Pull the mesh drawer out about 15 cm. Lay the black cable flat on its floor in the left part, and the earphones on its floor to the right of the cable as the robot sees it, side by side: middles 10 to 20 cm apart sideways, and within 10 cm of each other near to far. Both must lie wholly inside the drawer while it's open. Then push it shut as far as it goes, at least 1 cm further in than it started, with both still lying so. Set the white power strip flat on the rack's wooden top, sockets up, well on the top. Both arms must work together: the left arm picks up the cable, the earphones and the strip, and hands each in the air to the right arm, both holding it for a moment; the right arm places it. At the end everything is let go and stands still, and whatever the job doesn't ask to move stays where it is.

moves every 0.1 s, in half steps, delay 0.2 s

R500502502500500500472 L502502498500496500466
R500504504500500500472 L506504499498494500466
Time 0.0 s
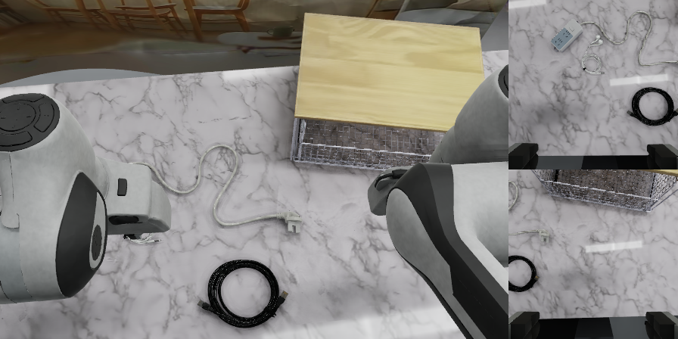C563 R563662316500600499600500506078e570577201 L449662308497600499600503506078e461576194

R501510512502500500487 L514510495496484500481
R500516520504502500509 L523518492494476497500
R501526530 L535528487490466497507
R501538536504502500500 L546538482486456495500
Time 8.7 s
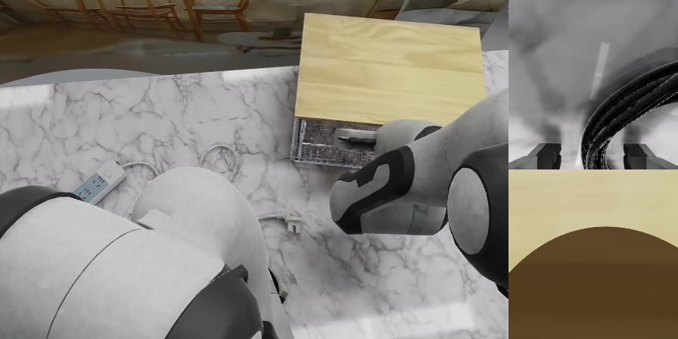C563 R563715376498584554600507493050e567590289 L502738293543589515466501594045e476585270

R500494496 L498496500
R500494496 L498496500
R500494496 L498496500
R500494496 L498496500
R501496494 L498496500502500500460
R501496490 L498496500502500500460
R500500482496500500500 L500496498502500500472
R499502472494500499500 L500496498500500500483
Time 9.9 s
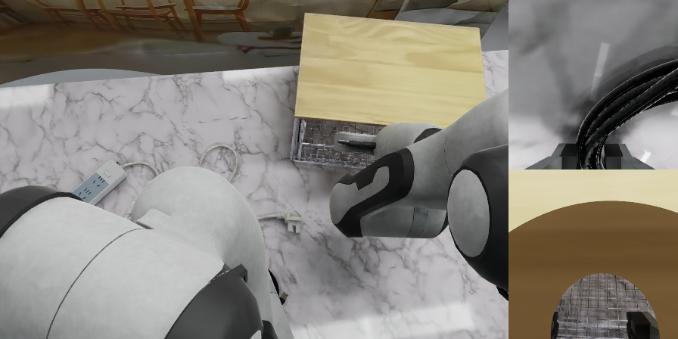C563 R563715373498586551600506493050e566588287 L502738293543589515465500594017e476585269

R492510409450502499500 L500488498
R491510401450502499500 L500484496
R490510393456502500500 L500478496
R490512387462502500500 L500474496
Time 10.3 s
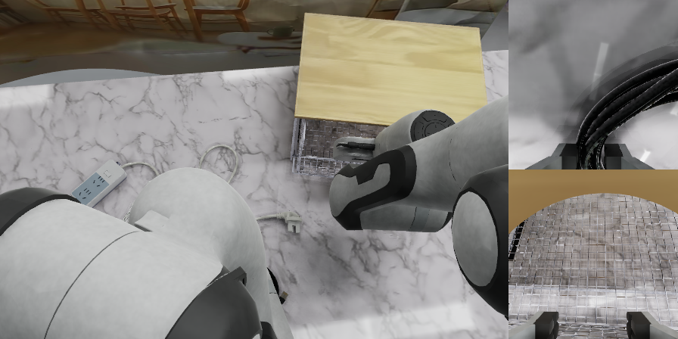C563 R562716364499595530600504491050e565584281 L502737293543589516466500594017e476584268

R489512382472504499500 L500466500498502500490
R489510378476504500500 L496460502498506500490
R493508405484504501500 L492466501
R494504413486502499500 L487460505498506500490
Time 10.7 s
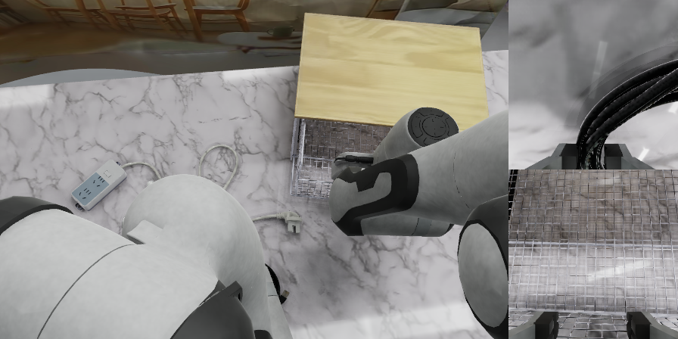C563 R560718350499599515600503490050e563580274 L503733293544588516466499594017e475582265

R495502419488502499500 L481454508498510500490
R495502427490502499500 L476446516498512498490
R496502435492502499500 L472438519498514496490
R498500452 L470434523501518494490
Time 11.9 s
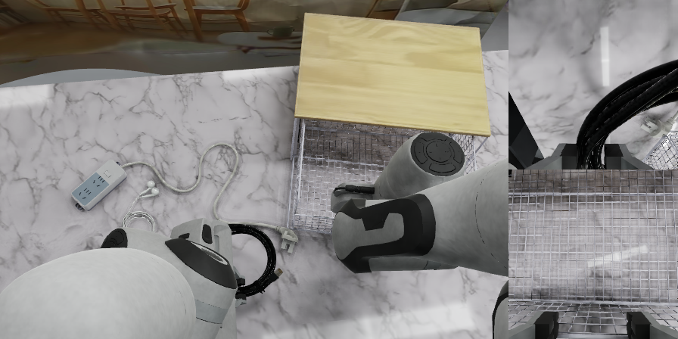C563 R558711335498600508600503491050e565573259 L495709302556583502497500600017e463571239

R460402478506464499500 L465454531497522494490
R468424479506468499500 L471464529496516496490
R461434482506464497500 L473466532496516496490
R455438486506460497500 L473466534496518496490
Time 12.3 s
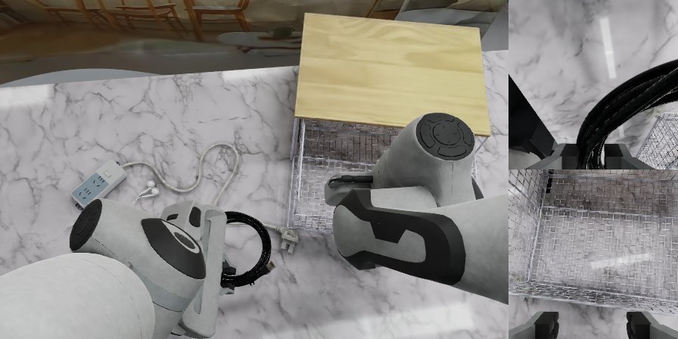C563 R552696335494599511600505504050e568570244 L491702304560580495509499600017e461570234

R461450488504464496500 L473472532496516498490
R450452495506464497500 L469470535496518498490
R440452502506460499500 L467470535496520498490
R445460505504466498500 L469474531496518498490
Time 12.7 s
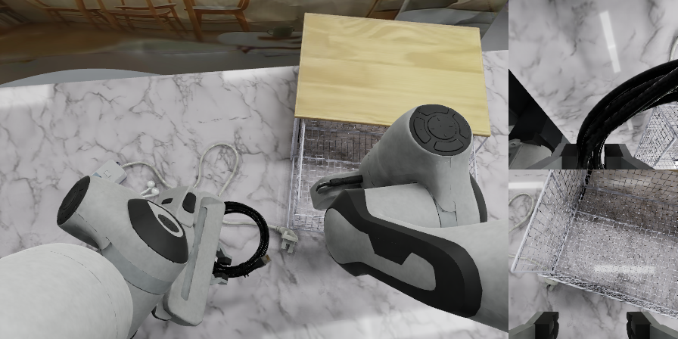C563 R544688333491599514598505522050e570569236 L490698307562578489518499598017e459570233

R437462510504464498500 L467474535496518498490
R430464516504464500500 L463476535496520498490
R436470514504468500500 L465482533496518498490
R430468516504466500500 L463484535496520498490
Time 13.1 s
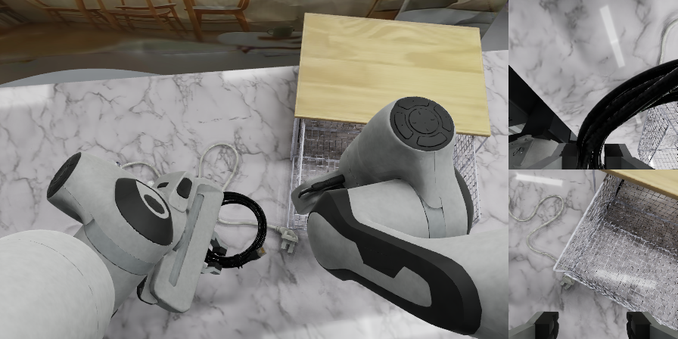C563 R535683334488598516592505540050e571569234 L488693309563576483527499596017e459570233

R426468519504462500500 L460488536494522497490
R436474518504466500500 L463494535494520497490
R430476522504466498500 L462498537494520497490
R424482523504462498500 L462502537494520497490
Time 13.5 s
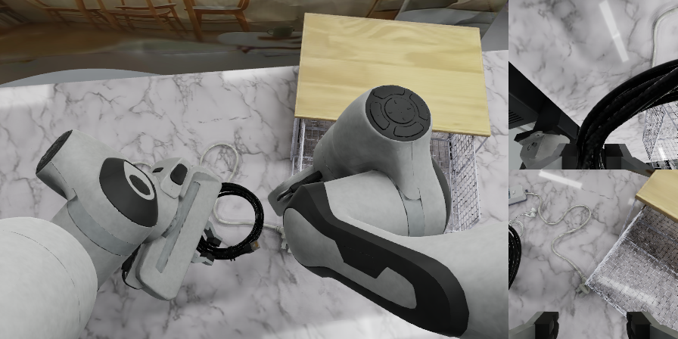C563 R524677336483597517583504556050e571569234 L485688311563574478535498594017e458570234

R432488524502468498500 L465506533492518499490
R425496527502466498500 L465506533492516499490
R427504529502468498500 L467508531494514501490
R429510530502468496500 L467510531494514501490
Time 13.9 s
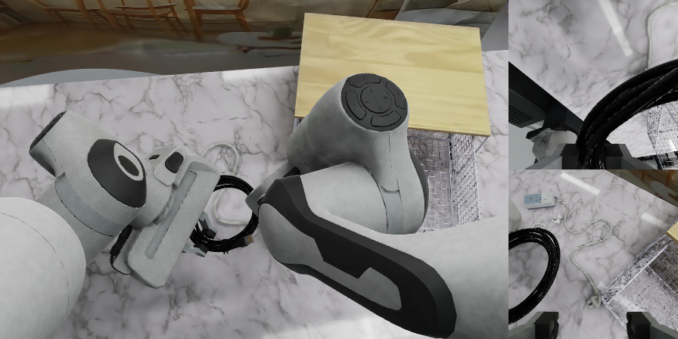C563 R513672336479596518571503570050e570569235 L483685313564572472542498591017e457570236

R445514527500478496500 L469512527494510501490
R453516528500482496500 L470514525494510501490
R459516526500484496500 L470514523494508501490
R462514525500484496500 L470514521496508504490
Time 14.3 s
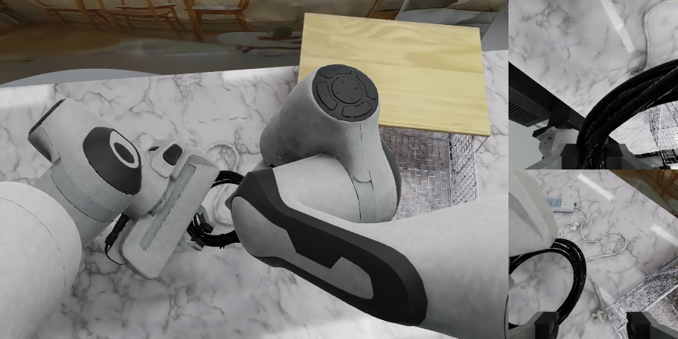C563 R504672337476596517561502579050e568569239 L482684315563571470545498589017e457570239

R466514523500486498500 L470514521496508504490
R470514521500488498500 L472514521496508504490
R474516522500490498500 L472514519496508504490
R476516522500492496500 L472516519494506503490
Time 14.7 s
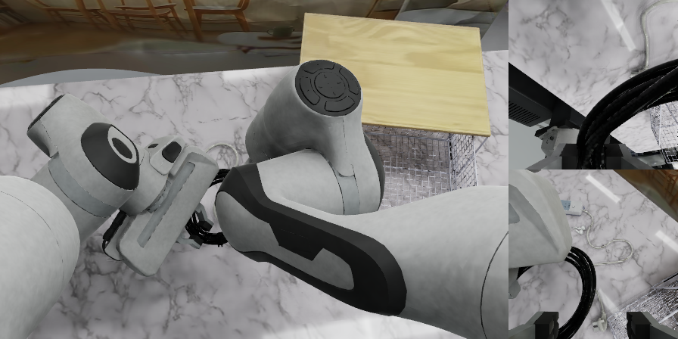C563 R500671338474595516555501584050e566570241 L482684315563571468547497588017e456571240

R474516522500492496500 L470516519494506503490
R474514522500492496500 L470516519494506503490
R480514520498494498500 L476516520496504502490
R486516521 L483516514
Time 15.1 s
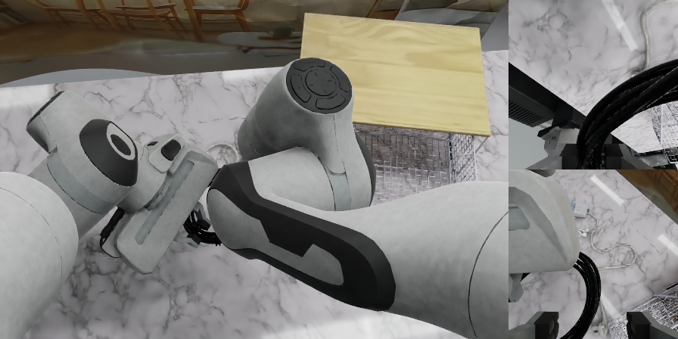C563 R497671339474595515551500586050e565570242 L481684316562571467548498587017e456571241

R492516519 L485514511
R494516518 L485512511
R494516518 L487510509
R494514518 L491508507
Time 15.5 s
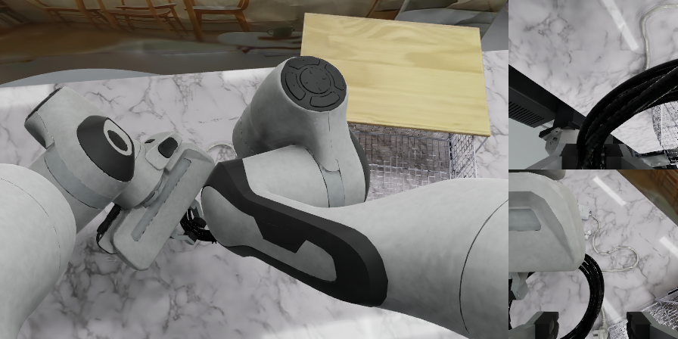C563 R496671339473595515550500586050e564570243 L479685317562571466549499587017e456571243

R495514516 L498504504
R497512514
R499506508
R504500504 L502498498
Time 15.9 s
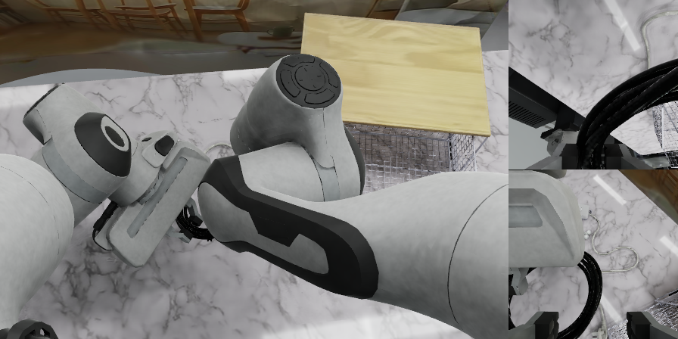C563 R495673341474596514550501587050e563570245 L478686318562570465550500587017e455572245

R504496500 L502498498
R506494499 L502498498
R504494496
R505496494
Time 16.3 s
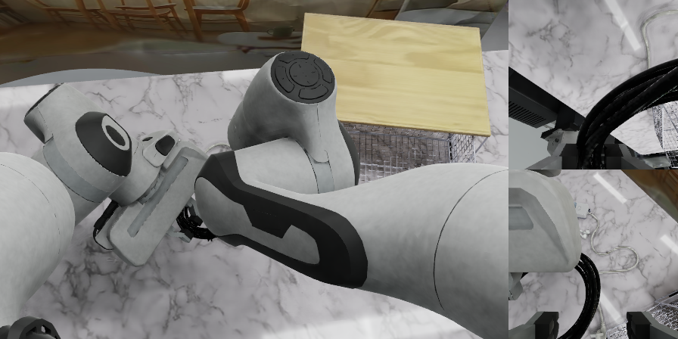C563 R495674342475596514550501587050e561570247 L478686318562570465550500587017e455572245

R503496494
R503496494
R503496494
R505496494
R505496494
R502500496
R500504496
R496518498
R492530499
R488546503
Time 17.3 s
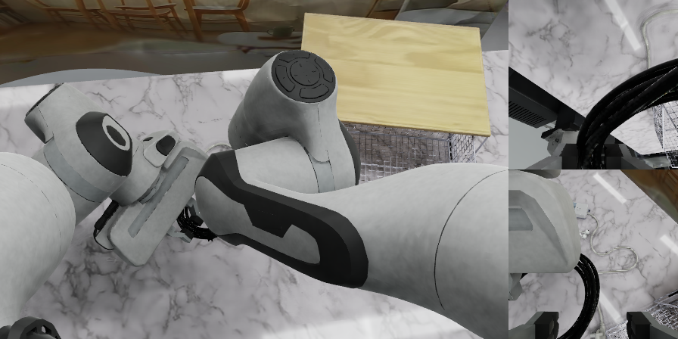C563 R495674342475596514550501587050e561570247 L478686318562570465550500587017e456572245

R481558508
R483554512
R480558516
R480554516
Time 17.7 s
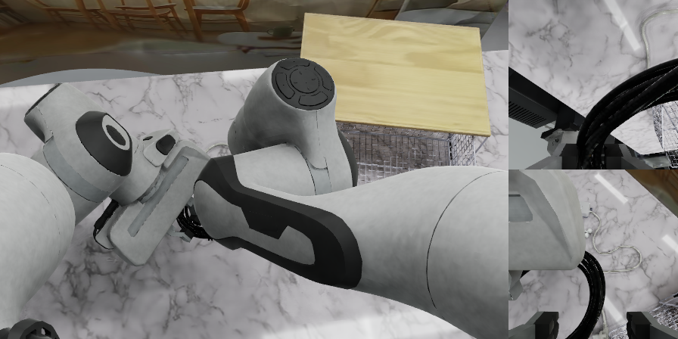C563 R494678341474596513550502587050e560571248 L478685318562571465550500587017e456572245

R482546516
R480542516
R480540518
R480538518
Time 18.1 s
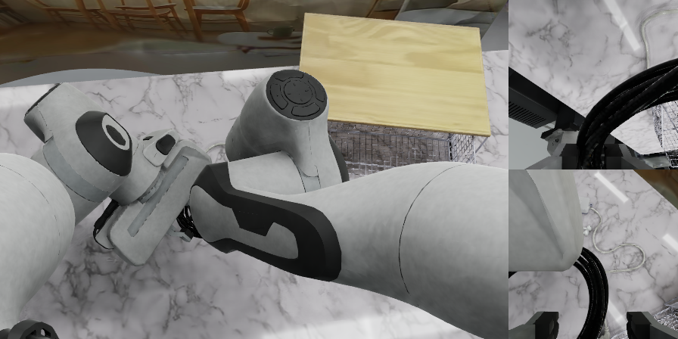C563 R493683341474596513550502587050e557572251 L478685318562571465550500587017e456572245

R482532518
R480532518
R480532518
R480530518
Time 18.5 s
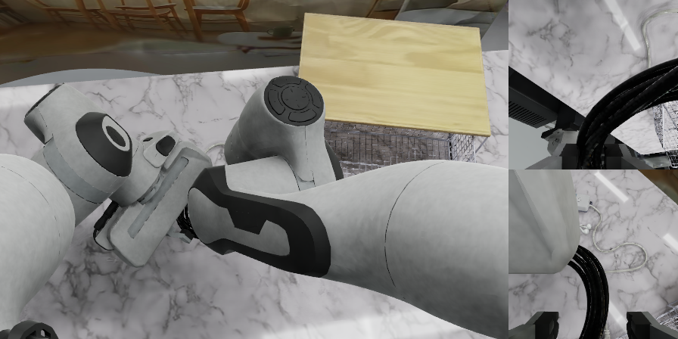C563 R493685341474596513550502587050e556572253 L478686318562570465550500587017e456572245

R480530518
R480528518
R482524518
R482522516
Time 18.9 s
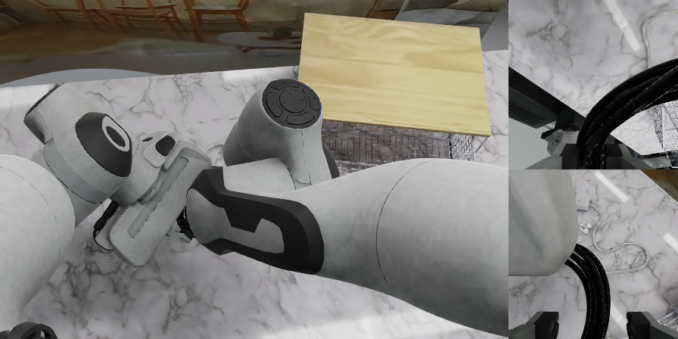C563 R492687341474596513550502587050e555573254 L478686318561571465550500587017e456572245

R484520517
R484518517
R484518517504500498460
R485518515504500498460
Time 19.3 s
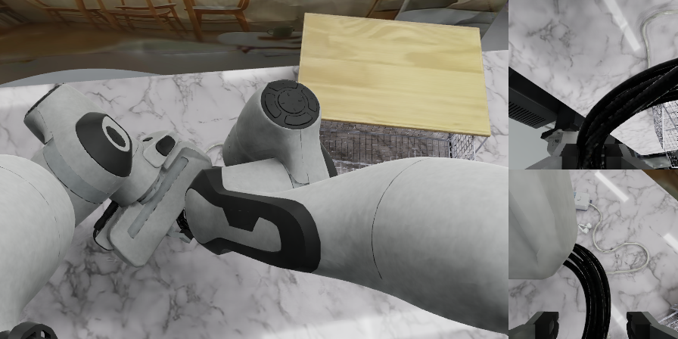C563 R492687342474596513550502587050e554573255 L478686318561571465550500587017e456572245

R487514509502500498466
R493508505500500500482
R498504504500500500482 L504496498
R500502502500500500482 L506496499498502498487
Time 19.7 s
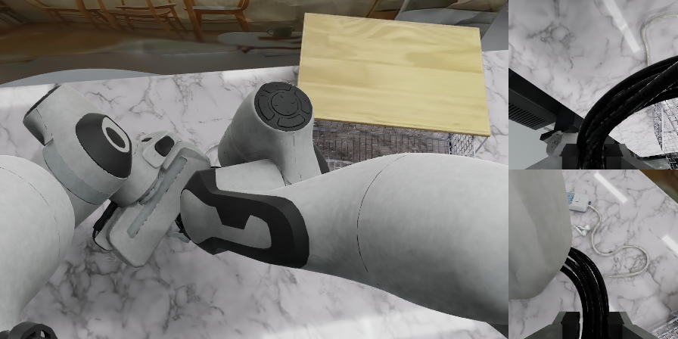C563 R490689343475596514550500587019e552574257 L477686318561571466549500587013e456572245

L506496499498502498488
L506496499498502498488
L506496499
L504496498
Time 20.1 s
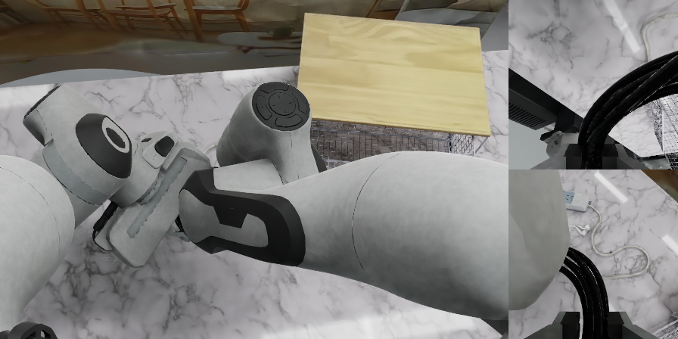C563 R490690343475596514549500587019e552574257 L478686318561571466549500587012e456572245

L504496500
L504496500
L502496500
hold
